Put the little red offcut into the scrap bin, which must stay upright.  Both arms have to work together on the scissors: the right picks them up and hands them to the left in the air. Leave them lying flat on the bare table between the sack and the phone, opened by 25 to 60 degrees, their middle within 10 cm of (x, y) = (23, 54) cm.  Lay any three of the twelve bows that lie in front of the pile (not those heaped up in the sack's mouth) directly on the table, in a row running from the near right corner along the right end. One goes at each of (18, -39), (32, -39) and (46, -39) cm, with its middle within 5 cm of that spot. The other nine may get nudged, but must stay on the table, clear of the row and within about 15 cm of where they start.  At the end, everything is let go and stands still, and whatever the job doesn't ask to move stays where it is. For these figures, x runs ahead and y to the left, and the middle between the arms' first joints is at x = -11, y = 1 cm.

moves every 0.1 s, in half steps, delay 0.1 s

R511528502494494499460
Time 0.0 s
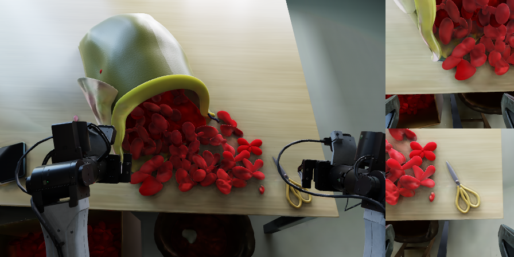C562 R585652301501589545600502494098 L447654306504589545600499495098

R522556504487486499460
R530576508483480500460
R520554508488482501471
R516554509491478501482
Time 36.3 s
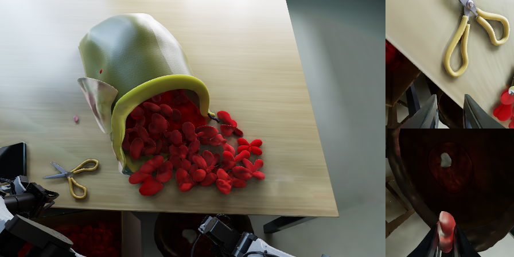C562 R524738266480597517562499578016 L388706295527590534554457572027

R502582489498496497500
R510562486495496493500
R508562487497496495500
R498566494
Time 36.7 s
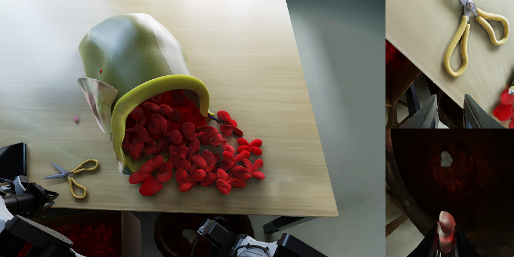C562 R524749265480597517562499579016 L388706295527590534554457572027

R503580491
R511564485495498493500
R506552488497498495500
R498544494
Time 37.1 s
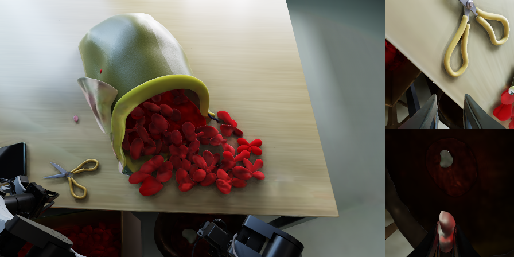C562 R524761265481597516562499579016 L388706295527590534554457572027

R499542496
R496536498
R490528502
R485522506
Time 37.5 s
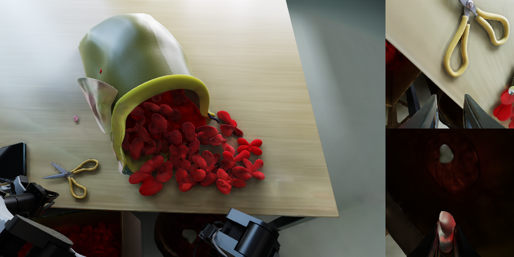C562 R526768263482597515562499579016 L388706295527590534554457572027

R483518507
R483516507
R483518507
R483518507
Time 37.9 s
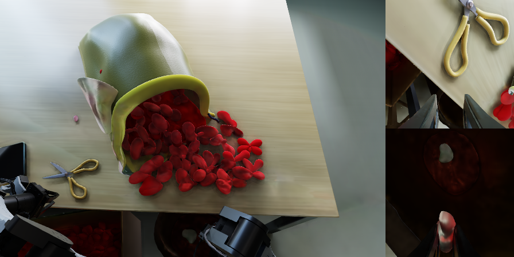C562 R526771263482597515562499579016 L388706295527590534554457572027

R485512506
R485506506
R483502507
R483502507
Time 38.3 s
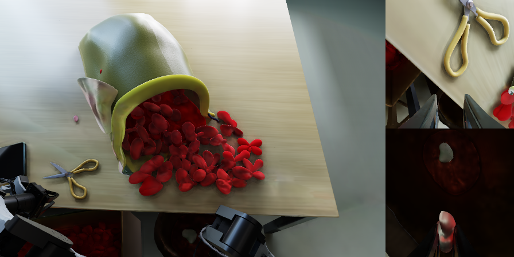C562 R526772263482597515562499579016 L388706295527590534554457572027

R483502507
R485502506
R486500505
R491500501
hold
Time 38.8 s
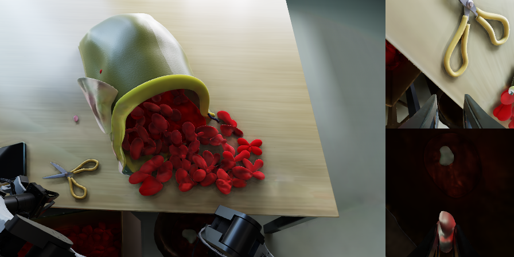C562 R524772264481597516561499579016 L388706295527590534554457572027

hold
hold
hold
R502500499500500500537
R502500499500500500537
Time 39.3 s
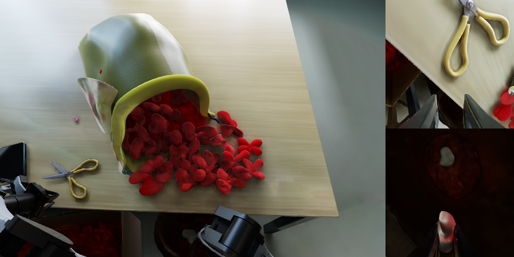C562 R524772264481597516561499580032 L388706295527590534554457572027

R502500499500500500520
hold
hold
hold
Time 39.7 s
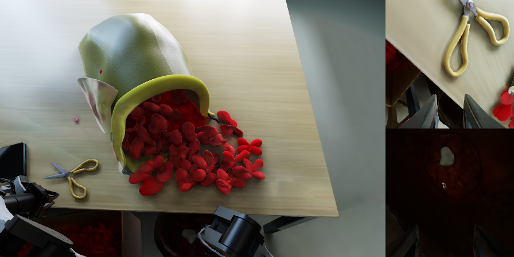C562 R524772264481597516561499580052 L388706295527590534554457572027

hold
R502454499
R502408499
R490364510503500505500
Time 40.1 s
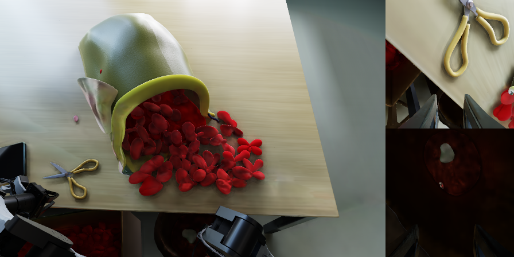C562 R527768262486598512561499580052 L388706295527590534554457572027

R477352516508500512500
R480356514508502512500
R485360513506506508500
R478356518507514510500
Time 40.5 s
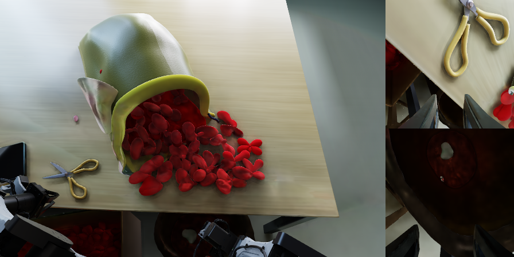C562 R528745261487598511561499579052 L388706295527590534554457572027

R468350524509522513500
R472348529510530515500
R481350533510536510500
R499366547508544509500
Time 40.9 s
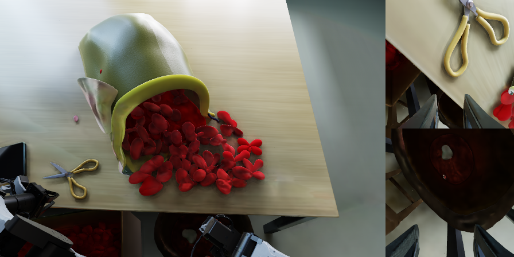C562 R526722262487598513569500572052 L388706295527590534554457572027

R509380562507550507500
R525408575505554504500
R534428581504554502500
R528456561506540501500
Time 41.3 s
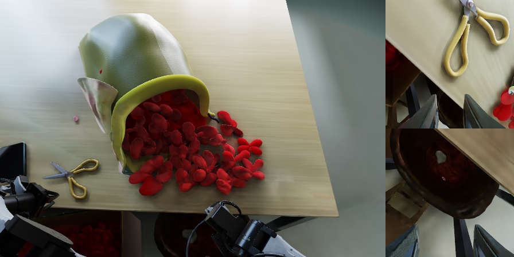C562 R529707271489598516585501552052 L388706295527590534554457572027

R535472561502536499500
R542476568498540497500
R537478560499534498500
R533480562500532500500
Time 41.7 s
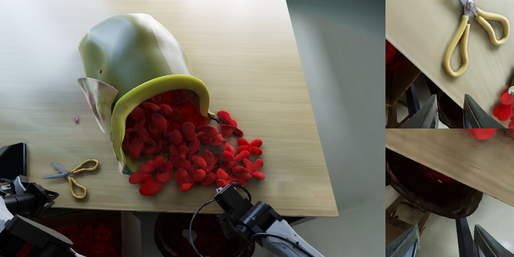C562 R534705281494599515594500534052 L388706295527590534554457572027

R541484566499536498500
R537486560499532498500
R538486561497534499500
R542484568497538499500
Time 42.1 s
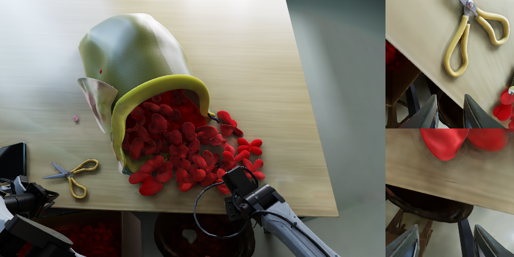C562 R539705289498599513598499519052 L388706295527590534554457572027

R538486561498534501500
R539488560497534502500
R546486566496538501500
R538486559497532502500
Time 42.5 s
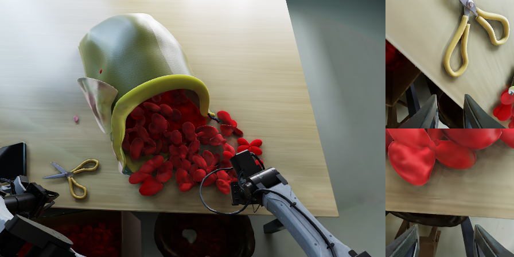C562 R546705300501599510600499500052 L388706295527590534554457572027

R539488560497534502500
R543486565497538502500
R538488559498534504500
R541492559497536502500
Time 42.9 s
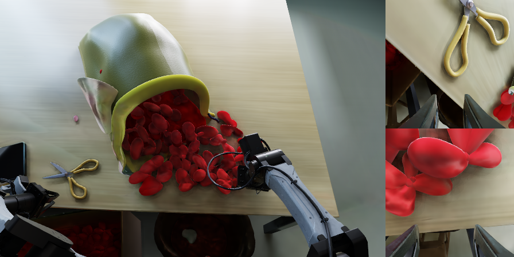C562 R552705310503600507598498482052 L388706295527590534554457572027

R543494562495538503500
R539496560498534504500
R541504559496536505500
R540506558496536505500
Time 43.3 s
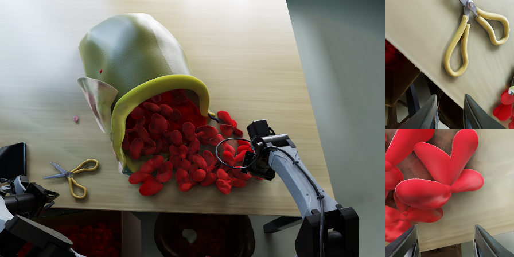C562 R558707320503600503593498464052 L388706295527590534554457572027

R540510562496536505500
R539512549496532505500
R531508542498526504500
R527504535498522504500
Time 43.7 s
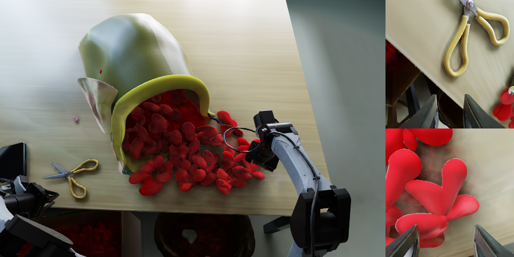C562 R563710327503600500588498452052 L388706295527590534554457572027

R523502530499518503500
R521502524501516504500
R521500520499514503500
R520498518499514503500
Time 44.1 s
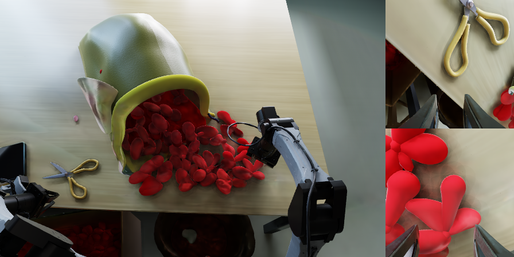C562 R565712331502600499584498447052 L388706295527590534554457572027

R520498518499512503500
R520500515499512503500
R520500515499512503500
R517496510499510503500
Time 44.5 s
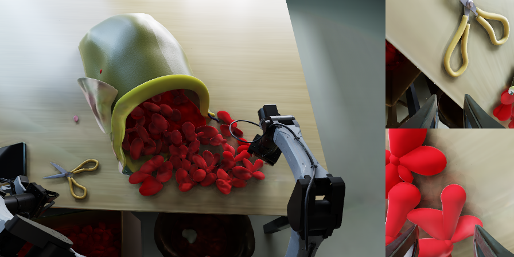C562 R566713333501600499582498443052 L388706295527590534554457572027

R513494508499508503500
R511492505499506503500
R513492505
R512492504
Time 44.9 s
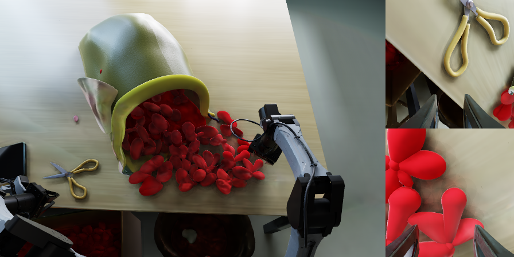C562 R566713334501600499582499442052 L388706295527590534554457572027

R512492504
R509494503
R506496501
hold
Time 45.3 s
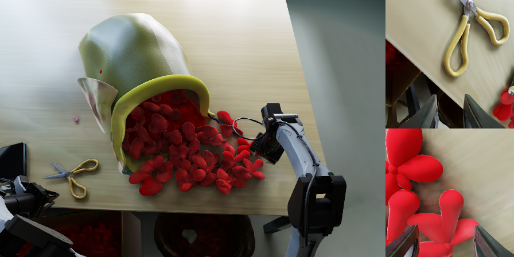C562 R568713334500600499580499441052 L388706295527590534554457572027

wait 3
R503522501500496500500
R503540501
R505554497499492498500
R504558485494490499500
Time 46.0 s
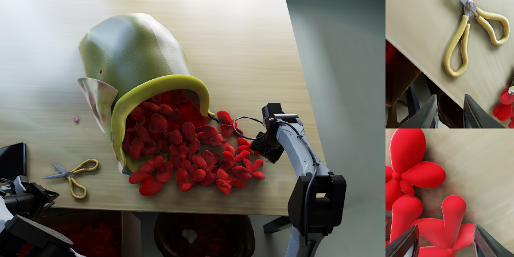C562 R568715336500600501580501440052 L388706295527590534554457572027

R504554481493490500500
R505538482494492499500
R503534483494494499500
R503532486494494499500
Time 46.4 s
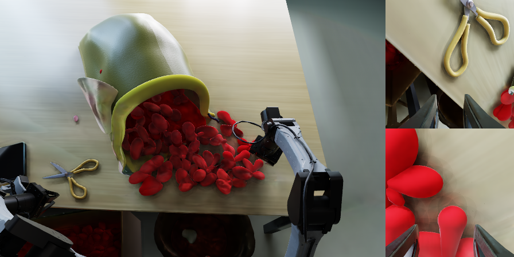C562 R569720335500600500582500442052 L388706295527590534554457572027

R501534484494496499500
R501536484494496499500
R501536484494496499500
R501534484
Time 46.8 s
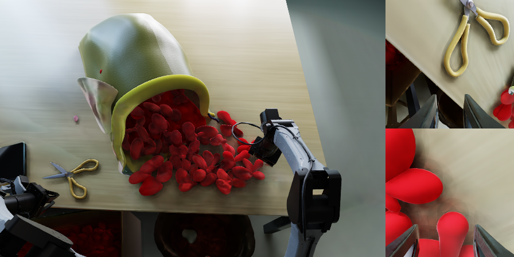C562 R569723336500600500582500443052 L388706295527590534554457572027

R500528483494496499500
R500522483
R501518484
R501516484
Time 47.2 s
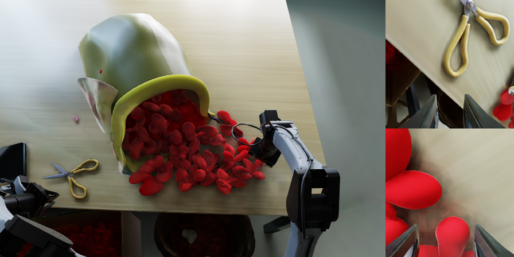C562 R569724335500600499582500443052 L388706295527590534554457572027

R501516484
R501512487
R501506494
hold
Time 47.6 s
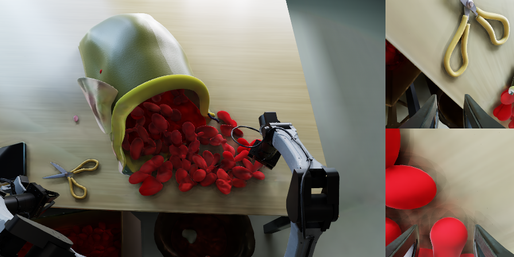C562 R569726334500600498583499444052 L388706295527590534554457572027

hold
hold
R500500500500500500495
R500498500502500499495
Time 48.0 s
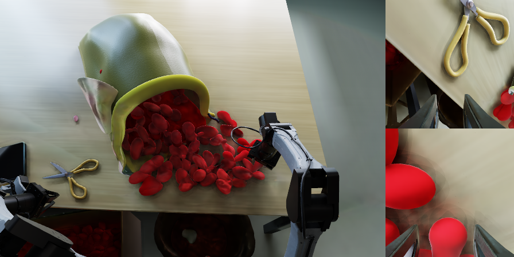C562 R569727334500600497583499444050 L388706295527590534554457572027

R500498500500500500492
R500498500500500500492
R498496501501500502492
R498496501501500502492
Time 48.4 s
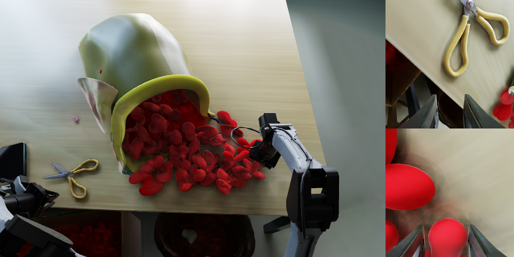C562 R569727333500600498583499444039 L388706295527590534554457572027

R498496501502500499492
R501496502502500499492
R501496502502500499492
R498496501501500502492
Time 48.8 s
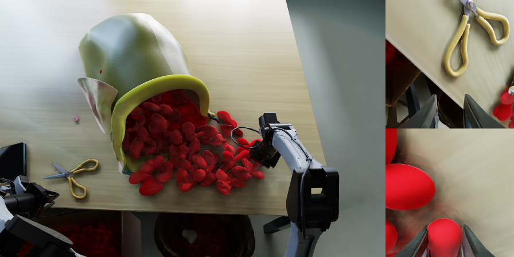C562 R569727333500600498583499444028 L388706295527590534554457572027

R498496501501500502492
R498496501500500500492
R501498502502500499492
R501496502502500499492
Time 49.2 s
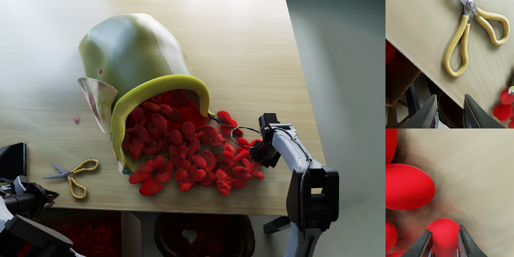C562 R569727333500600498583499444021 L388706295527590534554457572027

R500498500500500500492
R498498501500500500495
R500498500500500500506
R512464496
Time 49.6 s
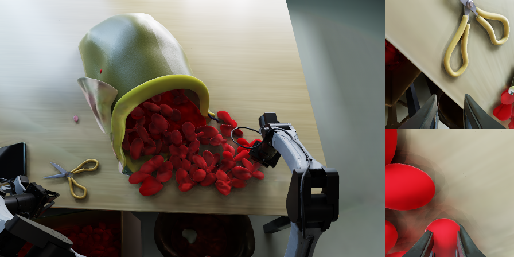C562 R569727333500600498583499444021 L388706295527590534554457572027

R523430491
R546420490
R566416503516500501500
R566430501514498500500
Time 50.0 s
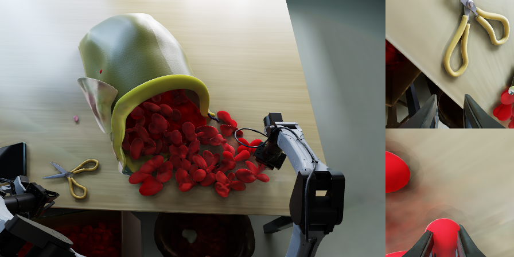C562 R575720329500600495582497443021 L388706295527590534554457572027

R570456488510496500500
R570478478504496499500
R574490470
R578492468
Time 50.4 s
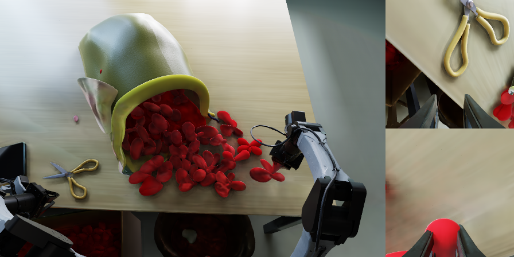C562 R587716326499600497581499442021 L388706295527590534554457572027

R579492470503494501500
R577490471504492499500
R577490471504492499500
R577490471503492498500
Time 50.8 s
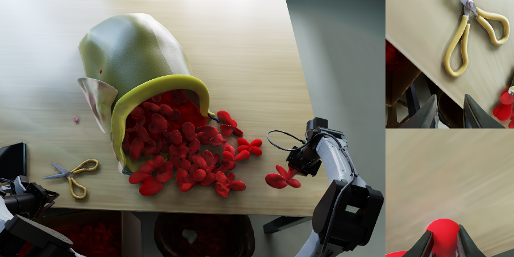C562 R600717321499600496581499442021 L388706295527590534554457572027

R577490474505494497500
R578494473505494497500
R579496470503492498500
R574496470503492498500
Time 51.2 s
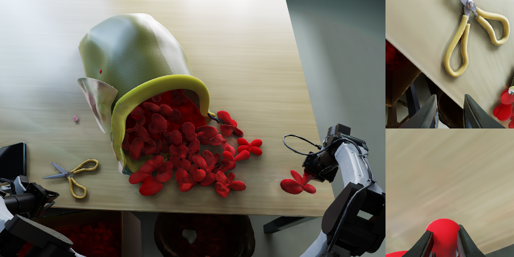C562 R614717316499600497581499441021 L388706295527590534554457572027

R562510477503492498500
R549522486502492499500
R534530486500494500500
R526534485
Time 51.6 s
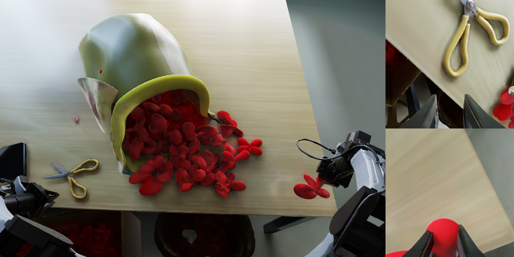C562 R623717313501600501582500443021 L388706295527590534554457572027

R516542484495496503500
R509544489493496505500
R505544489492498503500
R503540491492498503500
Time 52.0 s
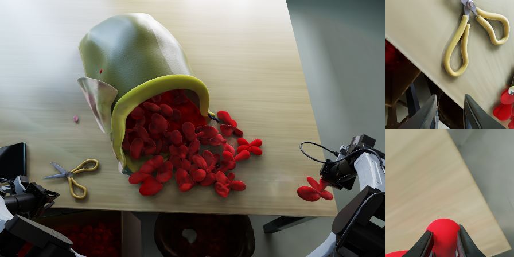C562 R626721312501600501583500444021 L388706295527590534554457572027

R505538489495500503500
R505538489
R504538488495500503500
R500534490493500505500
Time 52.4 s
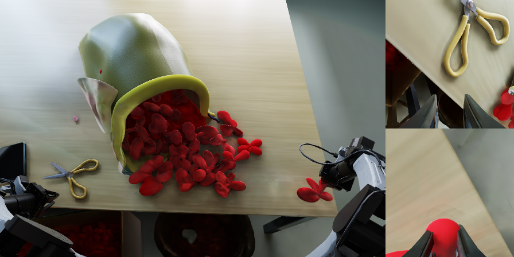C562 R627723312501600501583500444021 L388706295527590534554457572027

R499528491493500505500
R499524491495500503500
R500520493
R500520493
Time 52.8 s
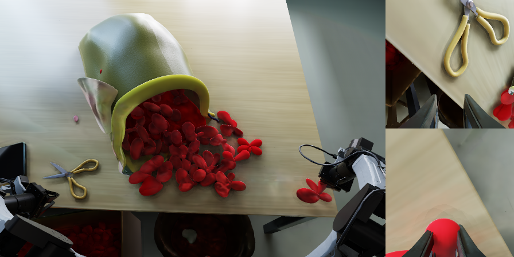C562 R627725311500600500583500444021 L388706295527590534554457572027

R500518493
R499512496
R499504498
hold
